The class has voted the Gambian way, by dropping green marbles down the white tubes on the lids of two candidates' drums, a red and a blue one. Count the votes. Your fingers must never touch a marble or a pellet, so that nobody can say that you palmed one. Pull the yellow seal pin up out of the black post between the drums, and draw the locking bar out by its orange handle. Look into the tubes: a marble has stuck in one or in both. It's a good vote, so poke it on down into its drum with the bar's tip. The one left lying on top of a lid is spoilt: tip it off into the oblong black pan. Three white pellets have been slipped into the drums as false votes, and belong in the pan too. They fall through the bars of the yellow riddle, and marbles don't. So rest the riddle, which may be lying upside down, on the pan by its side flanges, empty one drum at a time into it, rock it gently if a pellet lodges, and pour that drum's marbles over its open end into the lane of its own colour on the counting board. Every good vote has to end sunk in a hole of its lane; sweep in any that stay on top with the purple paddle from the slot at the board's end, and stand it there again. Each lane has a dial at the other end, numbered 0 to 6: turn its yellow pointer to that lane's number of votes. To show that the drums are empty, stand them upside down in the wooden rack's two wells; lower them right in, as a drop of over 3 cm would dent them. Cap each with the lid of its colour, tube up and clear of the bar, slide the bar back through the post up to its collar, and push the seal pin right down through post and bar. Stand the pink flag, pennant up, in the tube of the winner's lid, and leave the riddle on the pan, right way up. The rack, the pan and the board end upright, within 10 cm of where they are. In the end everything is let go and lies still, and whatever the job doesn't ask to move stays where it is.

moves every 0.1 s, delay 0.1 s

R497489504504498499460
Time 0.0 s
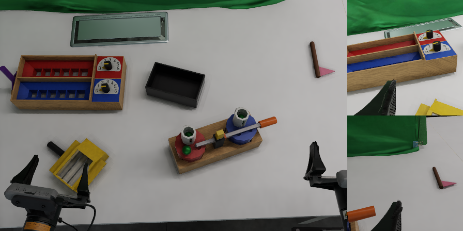C567 R580668305503518598600504496100 L433672300511523597598516485100

R494479509508496497460
R487462516513493496460
R482450520517490495474
R476441524521488497487
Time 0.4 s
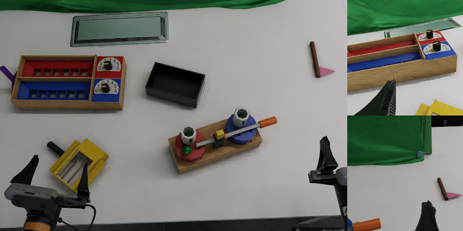C567 R577662307499510599600503501048 L433672300511523597598516485100

R472437527522487500500
R472446526519488503500
R473455524516490505500
R468470526510491509500
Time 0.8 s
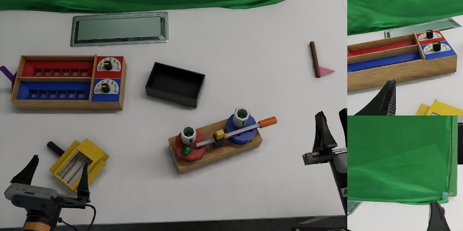C567 R568646315483491598599502517040 L433672300511523597598516485100

R464479530506493512500
R459498528498496511500
R454514524492498508500
R448533512487498501500
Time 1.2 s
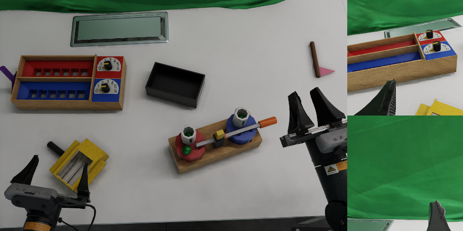C567 R554643324473487595595515529040 L433672300511523597598516485100

R446544502483498497500
R449552486482498492500
R451555475482498488500
R461554467484498485500
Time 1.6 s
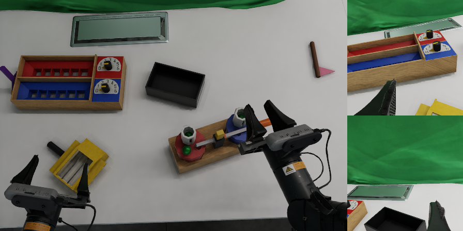C567 R535659322468508594594517530040 L433672300511523597598516485100

R468551463486498483500
R477540472490498485500
R483531482494499488500
R490516493498500493500
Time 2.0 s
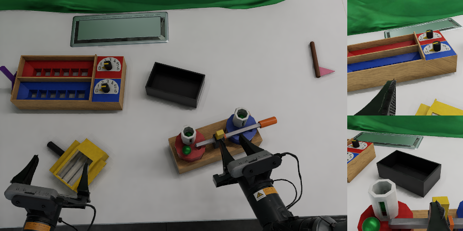C567 R525676311468529590594505532040 L433672300511523597598516485100

R494507498500500497500
R496500500
R497499500
R497499500
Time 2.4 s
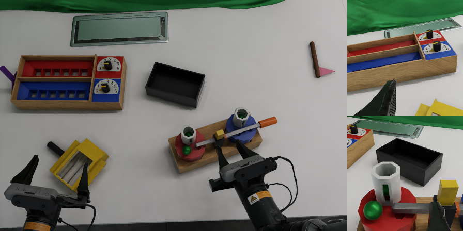C567 R523679309469532590595501532040 L433672300511523597598516485100

R497499501
R498499501
hold
hold
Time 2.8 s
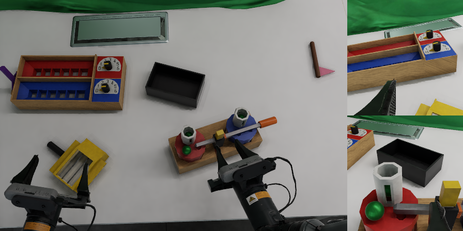C567 R523679309469531590595501532040 L433672300511523597598516485100

hold
hold
R497502508
R494505516
R492507520
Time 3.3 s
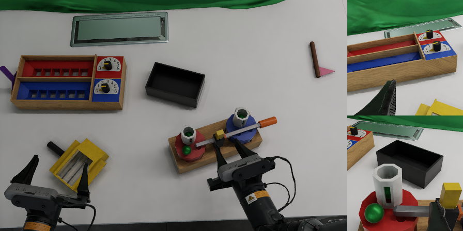C567 R522679311470530590595500532040 L433672300511523597598516485100

R490509520
R492507513
R495505506
R498503501
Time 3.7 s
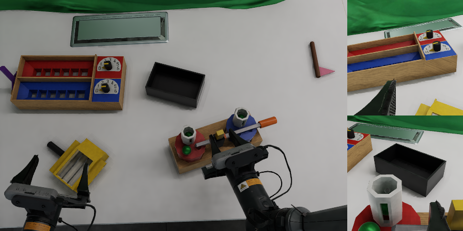C567 R520680317470530590595500532040 L433672300511523597598516485100

R499503500
R499503500
R499503500
R499502500
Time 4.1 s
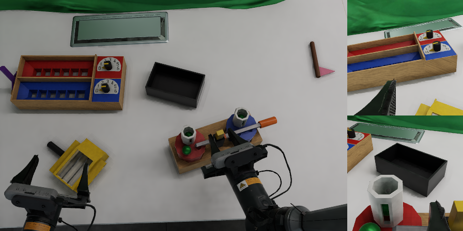C567 R520681317469530590595501532040 L433672300511523597598516485100

hold
hold
hold
hold
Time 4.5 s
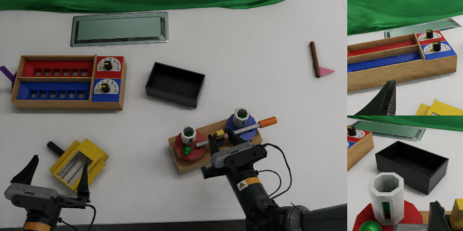C567 R520681317469531590595501533040 L433672300511523597598516485100

R500500500500500499467
R500500500500500499467
R500500500500500500481
R500500499500500500492
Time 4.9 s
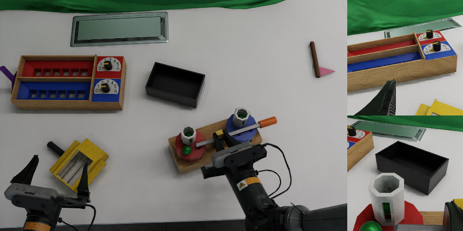C567 R520681317469531590595501533016 L433672300511523597598516485100

R500500499500500500492
R500500499500500500492
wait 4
R501494500
R501487500
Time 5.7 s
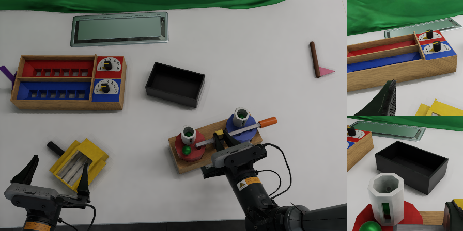C567 R520681317469531590595501532015 L433672300511523597598516485100

R500481500
R500477500
R500477500
R500478500
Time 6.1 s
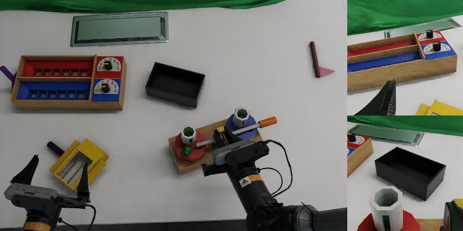C567 R520676317470531590595500532015 L433672300511523597598516485100

R500485499
R500492499
R500496499
R499497499
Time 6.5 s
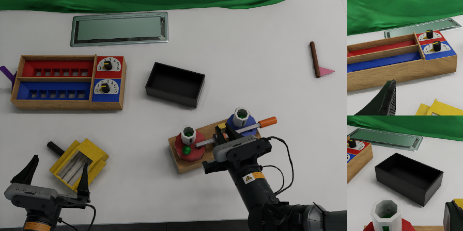C567 R520672317470531590595500532015 L433672300511523597598516485100

R499497499
R499497499
R499498500
hold
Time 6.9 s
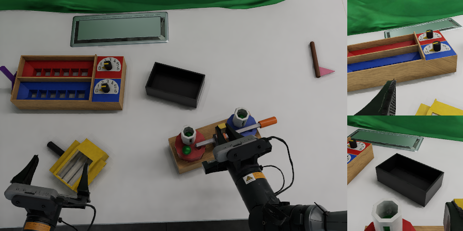C567 R520672317470531590595500532015 L433672300511523597598516485100

hold
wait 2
R503494498499497505490
R507490496497495510490
R517494490492492516490
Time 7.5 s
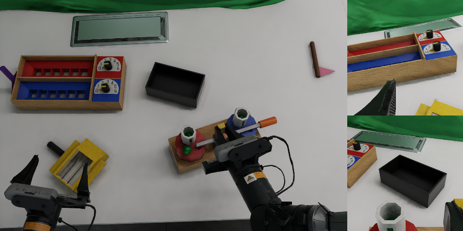C567 R520670317466531589594504534015 L433672300511523597598516485100

R527502484487489519490
R536515479482490519490
R539525475479491517490
R540534473477496511490
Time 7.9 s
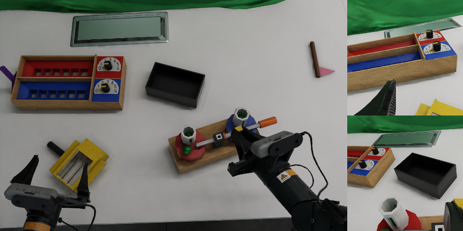C567 R530669313451534580586531540015 L433672300511523597598516485100

R540539472476500506490
R539542472475505501490
R539543472473509498490
R537543472468511494490
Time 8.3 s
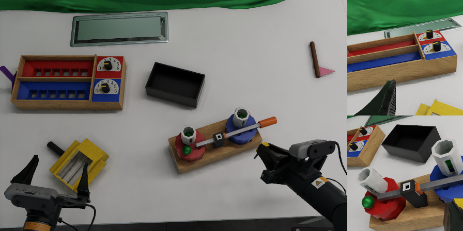C567 R544678306449548572584547527015 L433672300511523597598516485100

R537544472464513491490
R534537476462514490490
R530529480461513491490
R526525483460511492490
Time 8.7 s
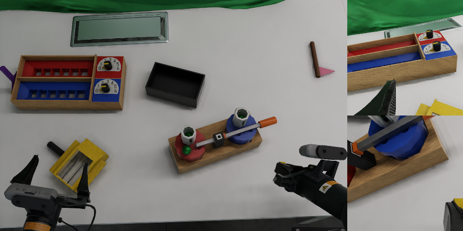C567 R556690298465577554591542498015 L433672300511523597598516485100

R523522484460509492490
R520521484459507492490
R520520484458506492490
R519521484459505492490
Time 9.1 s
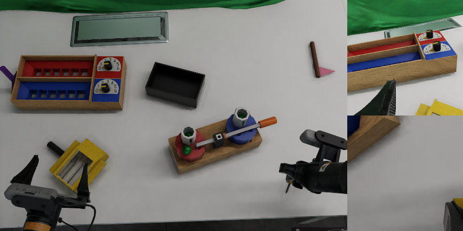C567 R563697294478596518593526475015 L433672300511523597598516485100

R518523484461503493490
R514526486469502494490
R510529488477502495490
R506525492487502497490
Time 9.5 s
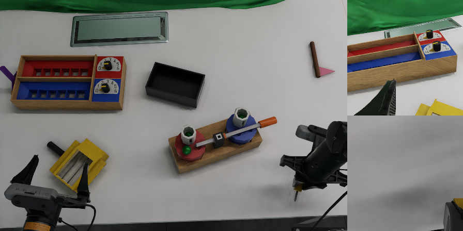C567 R568704291487597480594506466015 L433672300511523597598516485100

R503521496494502499490
R502514498497502499490
R501509496497502500490
R500506493497501500490
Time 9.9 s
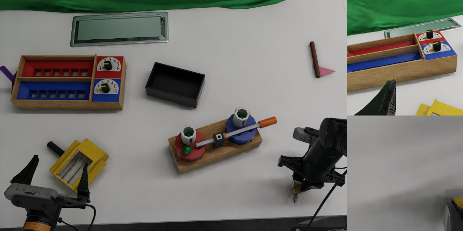C567 R569709291489596474594502465015 L433672300511523597598516485100

R500505493497501500490
R500504493497501500490
R500504492497501500490
R500504493497501500490
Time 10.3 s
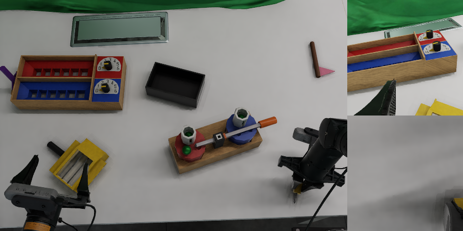C567 R569710291489596474594501465015 L433672300511523597598516485100

R500503496
R500501498
hold
hold
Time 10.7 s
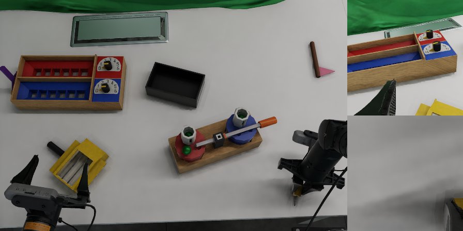C567 R569711289489595472594500465015 L433672300511523597598516485100

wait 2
R500500500500500500527
R500500500500500500527
R500500500500500500519
hold
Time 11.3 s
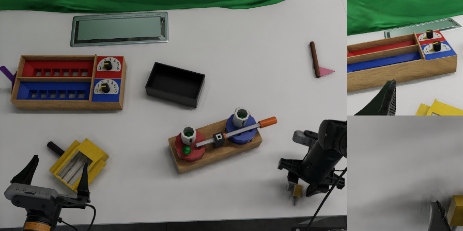C567 R569711289489595472594500465040 L433672300511523597598516485100

hold
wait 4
R501490503
R503481506
R496466521502509498500
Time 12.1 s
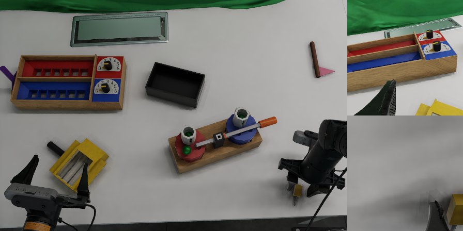C567 R569710289489595471593500464041 L433672300511523597598516485100

R489455535505518495500
R480449546509528493500
R474447549512534493500
R472449551515537494500
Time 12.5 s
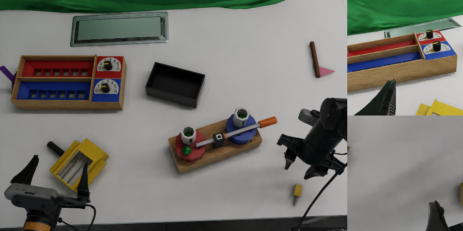C567 R565697300488597480583499444041 L433672300511523597598516485100

R472450551516538495500
R472465551512537494500
R472479550507537494500
R479495539501529494500
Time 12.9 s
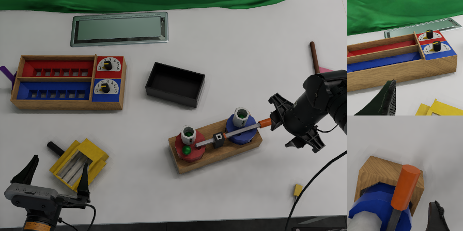C567 R554684317489599500553506415041 L433672300511523597598516485100

R486503528497521494500
R493503514497510496500
R497499506499504497500
R499497502
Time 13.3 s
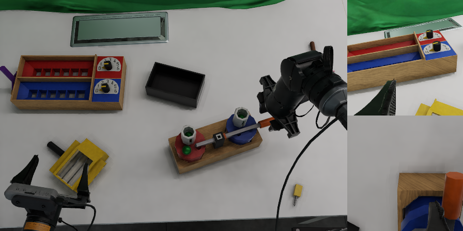C567 R550685325495600499532501405041 L433672300511523597598516485100

R499496502
R499496502
R499496502
R499497502
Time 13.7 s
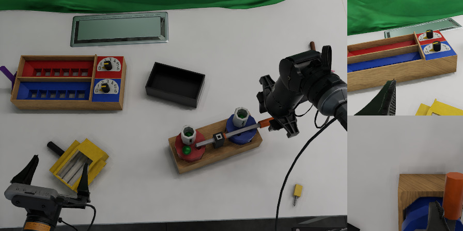C567 R549685325496600500532501405041 L433672300511523597598516485100

R499498501
hold
hold
hold
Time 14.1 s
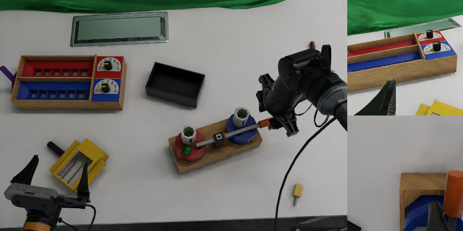C567 R549684325496600500532501405041 L433672300511523597598516485100

hold
R500507500
R500514500499500500500
R500520500
R500523499
R500517499
R500510499
